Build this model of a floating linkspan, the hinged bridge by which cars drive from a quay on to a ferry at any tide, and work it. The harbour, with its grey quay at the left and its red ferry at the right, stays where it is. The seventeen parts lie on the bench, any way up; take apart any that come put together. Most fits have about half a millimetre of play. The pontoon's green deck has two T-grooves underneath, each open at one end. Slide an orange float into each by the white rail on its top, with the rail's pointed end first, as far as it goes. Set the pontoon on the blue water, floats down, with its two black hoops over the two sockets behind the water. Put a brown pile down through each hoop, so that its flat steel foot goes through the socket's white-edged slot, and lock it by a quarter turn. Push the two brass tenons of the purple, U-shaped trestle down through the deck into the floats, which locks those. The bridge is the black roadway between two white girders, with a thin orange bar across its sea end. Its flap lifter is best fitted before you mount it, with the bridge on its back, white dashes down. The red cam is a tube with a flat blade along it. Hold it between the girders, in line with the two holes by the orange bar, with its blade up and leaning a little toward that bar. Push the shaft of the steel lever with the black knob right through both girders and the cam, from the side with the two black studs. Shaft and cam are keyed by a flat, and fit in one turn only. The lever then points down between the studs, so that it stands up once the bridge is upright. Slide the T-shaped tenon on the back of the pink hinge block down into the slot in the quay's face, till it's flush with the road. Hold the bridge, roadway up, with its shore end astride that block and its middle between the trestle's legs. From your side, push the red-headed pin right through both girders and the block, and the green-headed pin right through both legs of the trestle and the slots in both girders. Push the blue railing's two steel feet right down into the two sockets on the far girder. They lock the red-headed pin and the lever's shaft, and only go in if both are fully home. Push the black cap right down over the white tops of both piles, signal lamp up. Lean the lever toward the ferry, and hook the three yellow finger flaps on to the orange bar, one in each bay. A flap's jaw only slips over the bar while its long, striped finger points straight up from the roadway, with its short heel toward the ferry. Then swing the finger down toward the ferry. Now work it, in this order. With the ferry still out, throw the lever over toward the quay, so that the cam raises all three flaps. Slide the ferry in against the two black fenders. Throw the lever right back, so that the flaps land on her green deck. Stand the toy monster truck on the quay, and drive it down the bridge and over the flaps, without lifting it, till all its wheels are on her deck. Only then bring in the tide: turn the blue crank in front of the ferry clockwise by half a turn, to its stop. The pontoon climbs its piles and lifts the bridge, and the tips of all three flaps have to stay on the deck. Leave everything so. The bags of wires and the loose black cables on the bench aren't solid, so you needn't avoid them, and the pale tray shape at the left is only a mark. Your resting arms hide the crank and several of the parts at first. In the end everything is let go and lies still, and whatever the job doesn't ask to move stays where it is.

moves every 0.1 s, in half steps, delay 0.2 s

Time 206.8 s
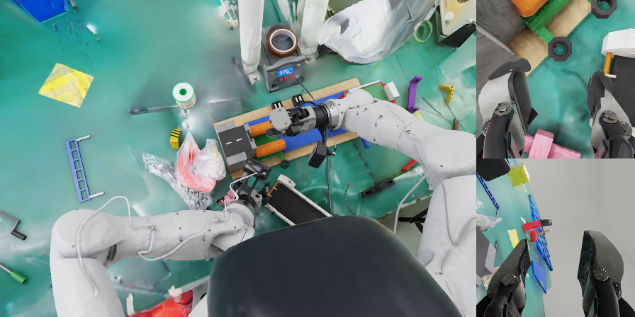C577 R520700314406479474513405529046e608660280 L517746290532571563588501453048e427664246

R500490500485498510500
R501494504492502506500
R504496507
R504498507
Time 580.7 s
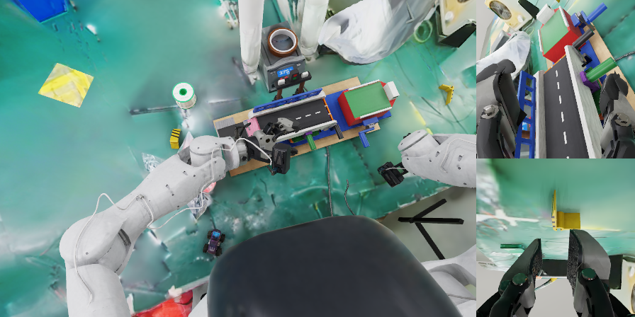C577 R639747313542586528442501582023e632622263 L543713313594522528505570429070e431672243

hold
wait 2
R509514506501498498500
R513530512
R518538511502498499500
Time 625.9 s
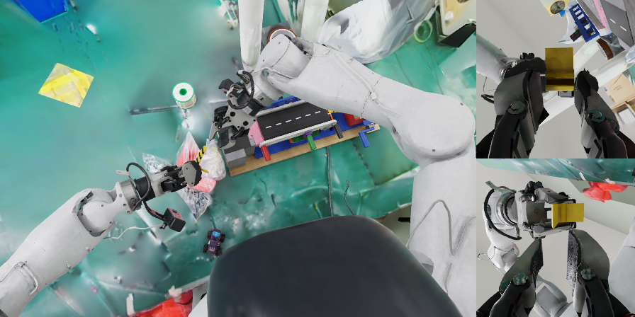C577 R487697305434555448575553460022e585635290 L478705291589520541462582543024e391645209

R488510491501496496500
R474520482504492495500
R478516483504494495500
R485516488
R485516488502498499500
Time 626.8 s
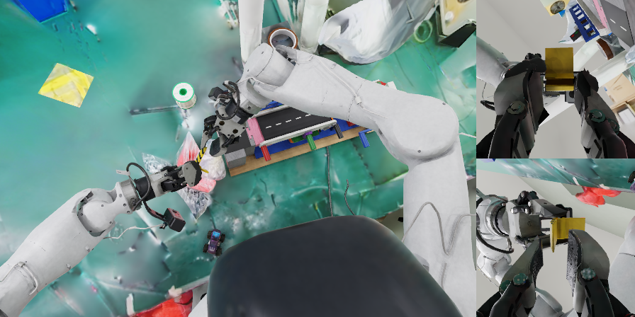C577 R481702301438558447578552465022e580637291 L478705291589520541462582543024e391645209

R489506489
R488508491
R489508489
R490506491
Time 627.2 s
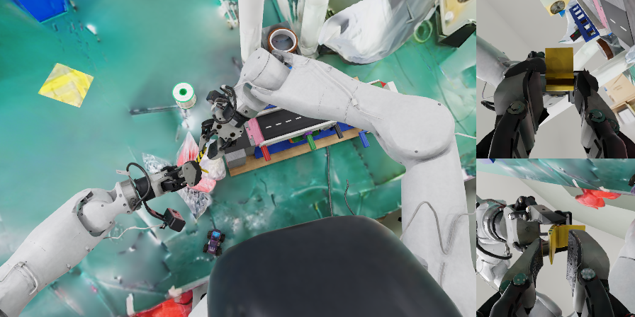C577 R479704299438558447578552465022e579638291 L478705291589520541462582543024e391645209

R493502494
R495500496
R498498499499500502479
R499498498499500502479e494492500
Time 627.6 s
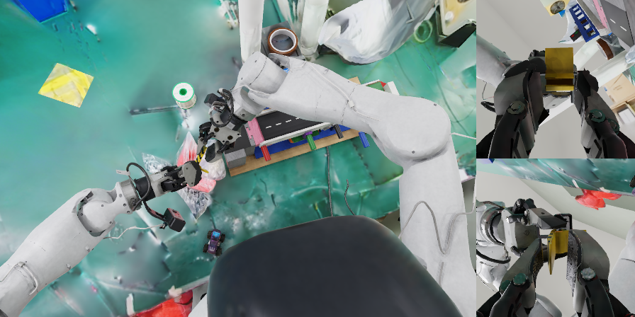C577 R478705298438558447578551465022e578638291 L478705291589520541462582543024e391645209

R498500499498500499489e494490500
hold
hold
hold
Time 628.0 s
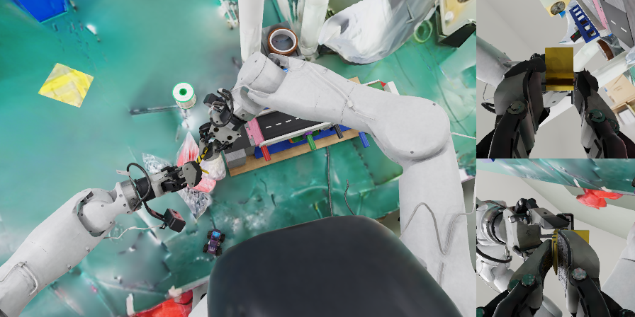C577 R478704298438558447578552465005e578638291 L478705291589520540462582543024e391645209

hold
hold
hold
hold
hold
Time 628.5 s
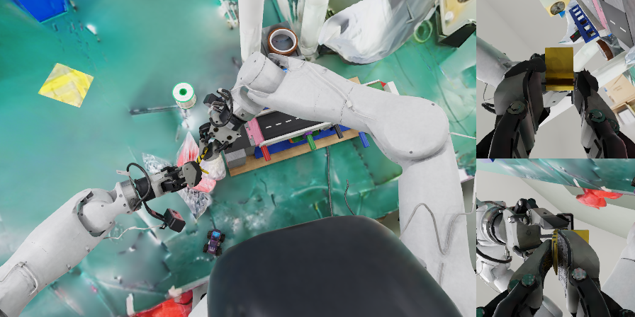C577 R478705298438558447578551465005e577638291 L478705291589520540462582543024e391645209

L500498500500500500514
L500498500500500500514
L500500500500500500512
hold
hold
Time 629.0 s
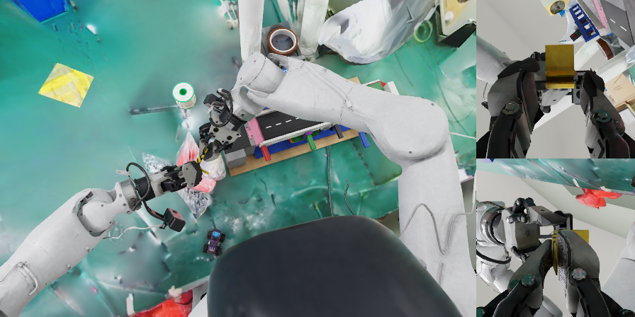C577 R478705298438558447578551465005e578637291 L477705291589520541462582543037e391645209

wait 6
R528504510511498497497 L486496492
R556510522521498493497 L471492486
R567512529523498492497 L464492486
R567512527525498492497 L463490475499498498500
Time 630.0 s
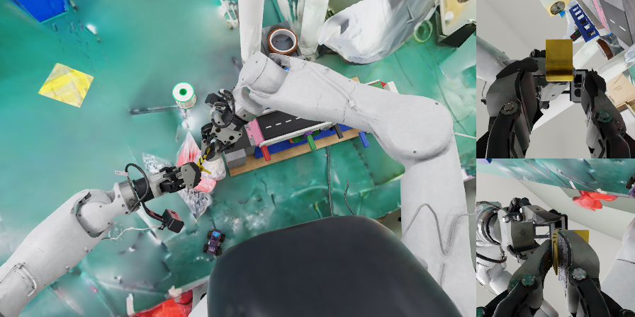C577 R483706300440563450580552469004e581635291 L475704289589520540462582543037e391644206

R568512525527496491497 L460490464497498497500
R556508522523496492497 L466492466
R556508522521498493497e546494490 L510500472492496498507
R564512524521498493497e553498488 L548506470489494495507
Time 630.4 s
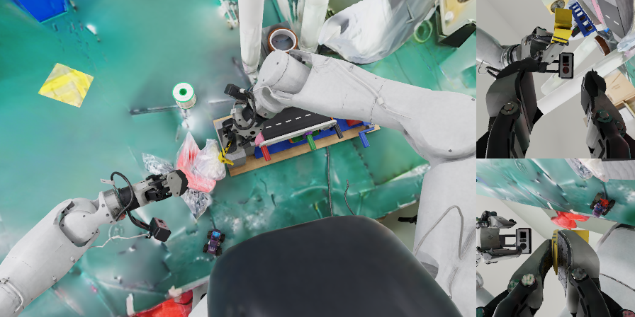C577 R494708304444573460583552479004e590630289 L468703285589520541462583542037e389642201

R569512527519498493497 L568508463488496492500
R543506516512498495497 L542508474491498495500
R541506515516498496497 L546508477491498495505e503518497
R549510518522496494497 L558512478487494494505e504524501
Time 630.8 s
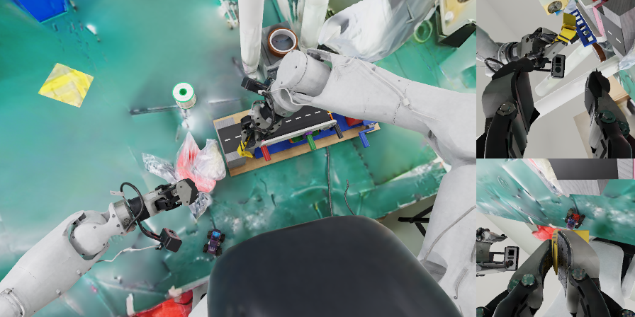C577 R507710310449581470586550488004e599628287 L477704278588520542464587534043e389642198

R560510523523498492497 L574510471486494490500
R534504513514498495497 L547506482491496494500
R538506514514498495497e530504488 L546508484493498496506
R552510521521498493497e542506482 L558512487489494495506
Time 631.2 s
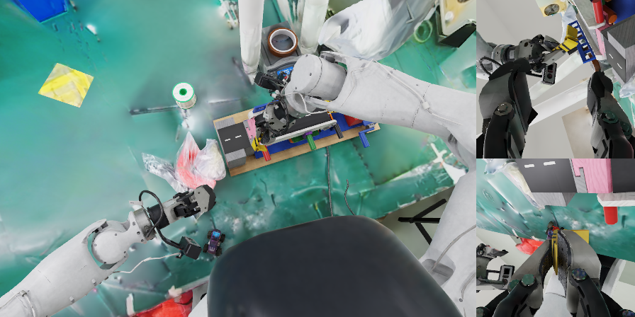C577 R516712313453586480588547496004e606626284 L487706275587520544466590526048e390646200

R566512524521500493497 L579512478488496492500
R538506512512498495497 L548508484491498495500
R539506515514498495497 L546508490489498493506
R552508521521496493497 L559514497486492492506
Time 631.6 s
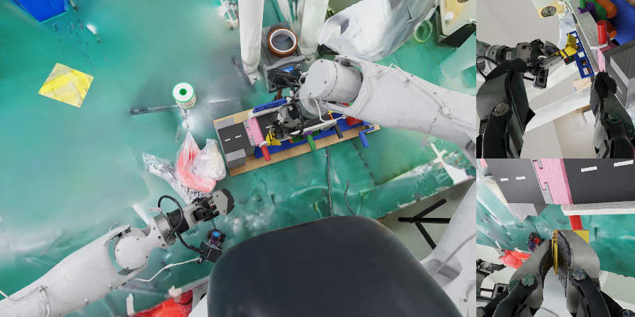C577 R526714317457590490590543503004e613626281 L498708272586521546468593519053e392651204

R568512525523498492497 L577516492482492491500
R538506512514500495497 L548508490489496495500
R536506512514498495497e528510483 L546508498491498495507e519536515
R547508519521496493497e535514477 L558514510489494495507e529548524
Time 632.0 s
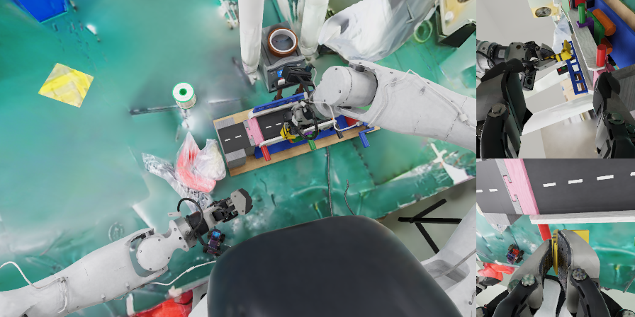C577 R536716321461592501592538510004e619626277 L509711272585521548471595509058e396657210

R558512522522498494497 L574512510488494492505
R533506509512500495497 L545508504493498496500
R539506511512500495497 L542508512491496494505
R554508521518496495497 L551514524486490492505
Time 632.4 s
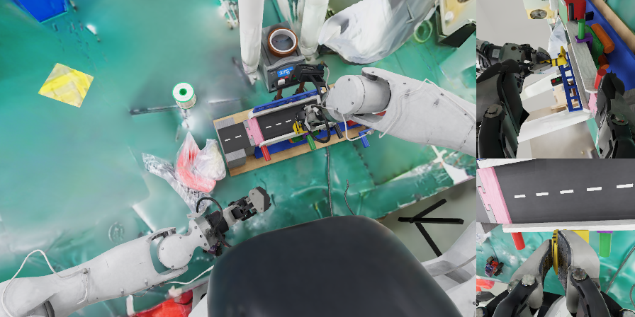C577 R545717325466593512593532516004e625627272 L520713273584522549474597501065e401665216

R572514526519498493497 L568512523484492491500
R546510515511500497497 L544508514489496495500
R538506514516498496497e526516474 L542508522491496495500
R547508519522496494497 L549514534489492495500
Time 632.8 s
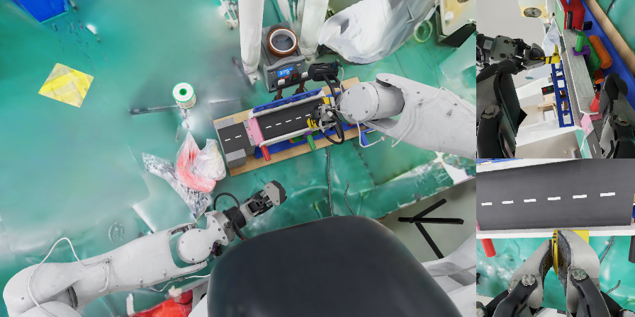C577 R556719329469592522594527521004e630628267 L531715277583523551479597490069e409672221

R555510519522498494497 L562512540489494495500e558544524
R533508507512500495497 L537508525493496496500e537530510
R534508511512500495497 L533508530491494495500
R544512520518498495497 L545514541487492494500
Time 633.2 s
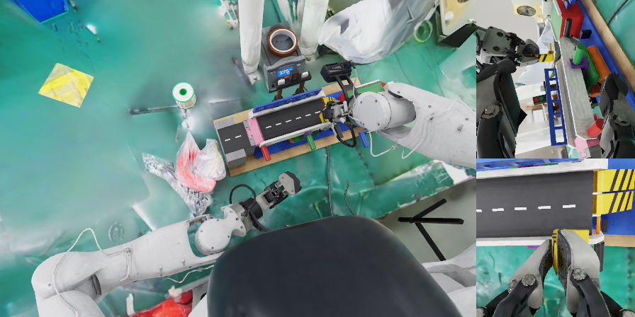C577 R564720333472590533595520526004e635631262 L539718282581525553481597483069e416677226

R555518519518498495497 L554510546488492492500
R535514510511498497497 L533508530491494495500
R514512504 L524508527493496496500
R501512502 L521508529495496496500
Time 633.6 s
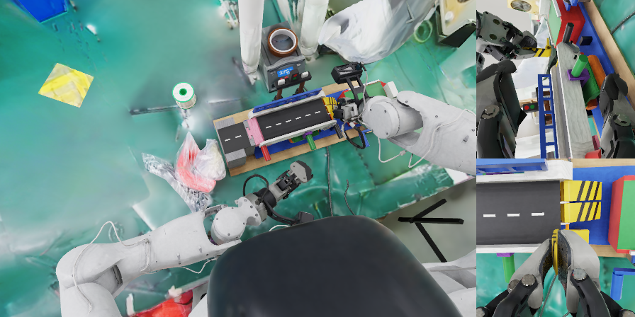C577 R573723337475587543595513529004e638633259 L548720290580526554487596474069e426682229

R502516501 L522504527494496498500
R502514501 L519502522
R500510500 L516502519497498497500
R500508500 L510504515
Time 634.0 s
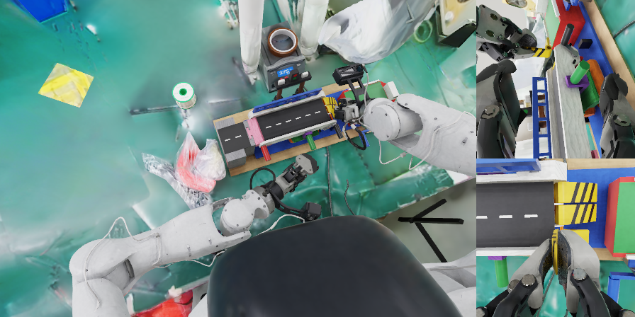C577 R573725337475586544595513530004e638633258 L552721295579527555488595470069e431683232

R500508500 L509502513
R502508501 L509502511496498499500
R502508501 L509500513
R502506501 L508500510
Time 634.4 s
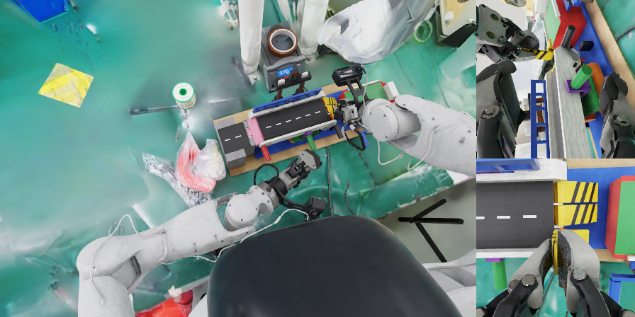C577 R573726337475586544595513530004e637634259 L554722297579527555490594468069e433684233

R500506500 L506502510499498498500
R500504500 L504500507
Re502510499 L501498502
L502498501
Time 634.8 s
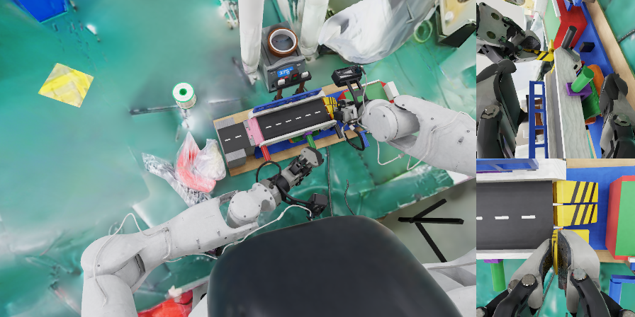C577 R573727337475586544595513530004e637634259 L555723299579527556490594468069e435684233

hold
hold
hold
hold
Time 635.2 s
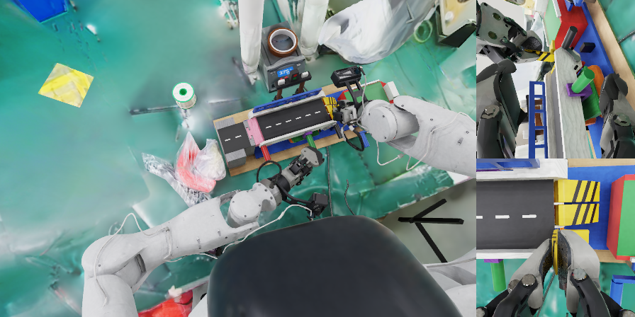C577 R573727337475586543595513530004e637635259 L556723299579527556491594467069e435684233

hold
hold
hold
R500504500
R500510500501498498497
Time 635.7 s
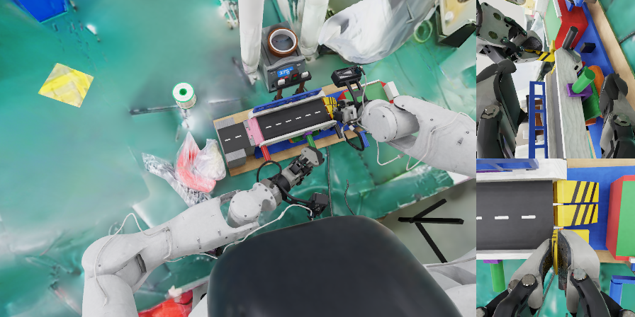C577 R573727337475586544595513530004e637635259 L556722299579527556491594467069e435684233

R501510498
R499508498
R497504497
R497502497
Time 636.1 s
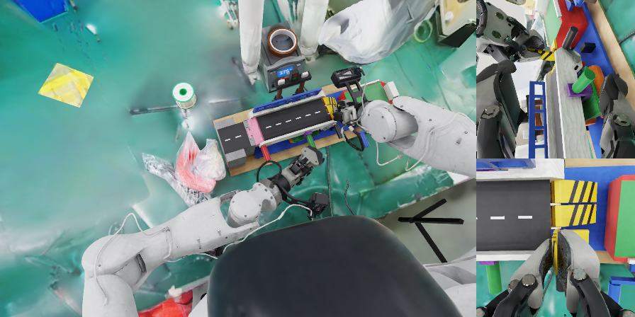C577 R574728337475586544595512530004e637635259 L556722299579527556491594467069e435684233

R497504497
R496508499
R496512499
R497514497
R497510497
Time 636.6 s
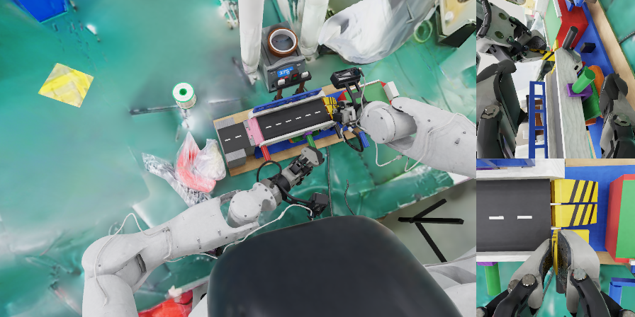C577 R573729337475586544595512530004e637635260 L556722299579527556491594467069e435684233

R495508495
R495508495
R495506495
R498506493
R498506493
R495506495
R495506495
R498506493
R498506493
R495506495
R497506495
R498506493
R498502493
R498496493
R497496495498498501497
R496494499
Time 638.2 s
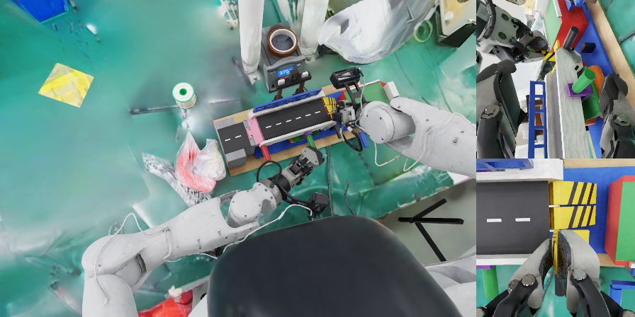C577 R574730337476586544595511530005e637635260 L556722299579527556491594467069e435684233

R496496499
hold
R498502499
R498506499
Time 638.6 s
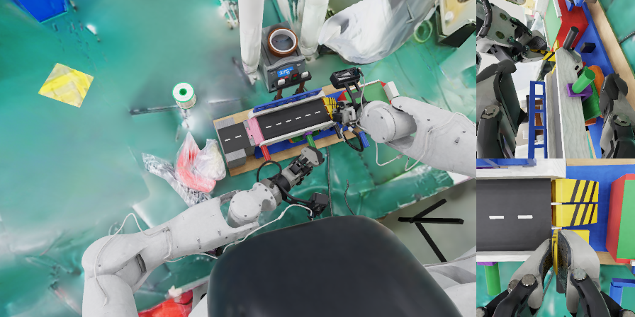C577 R573729337475587543594512530005e637635260 L556722299579527556491594467069e435684233

R497510497
R497514497
R497510497
R497508495
R497508495
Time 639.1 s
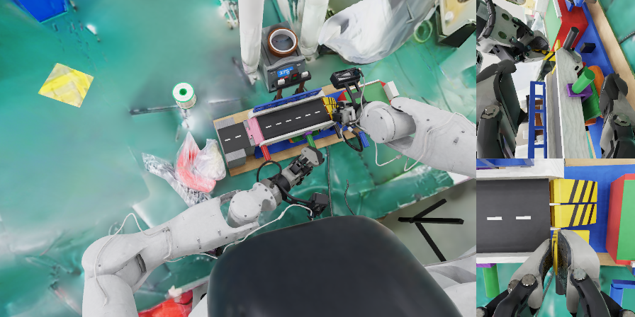C577 R573730338475586544595512530005e637635260 L556722299579527556491594467069e435684233

R497508495
R497508495
R497508495
R497508495
R498508493
R498508493
R498508493
R498508493
R498508493
R498508493
R497504495
R499498498
R501496498
R502492501500500500497
R501494502
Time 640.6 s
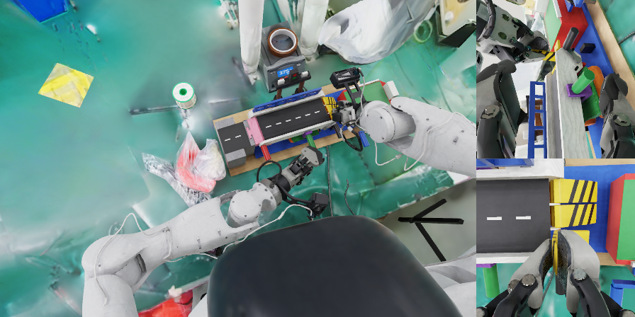C577 R573730338475587543595512530005e637635260 L556722299579527556491594467069e435684233

hold
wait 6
R497500495501498502497
R496500493501498504497
R497500495
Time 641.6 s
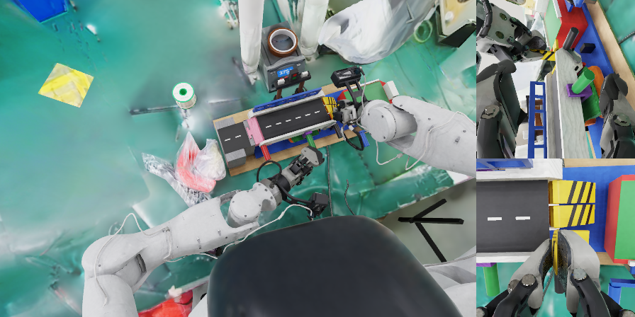C577 R573729338474586544594513531005e637635260 L556722299579527556491594467069e435684233

hold
R498504499
R498508499
R498512499
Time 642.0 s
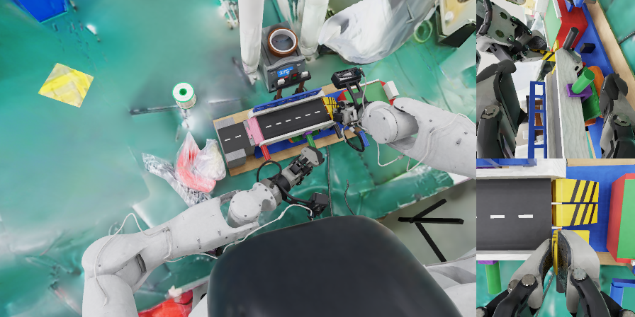C577 R573729337473586544594514531005e637635259 L556722299579527556491594467069e435684233

R499514502
R499510502
R500504500
hold
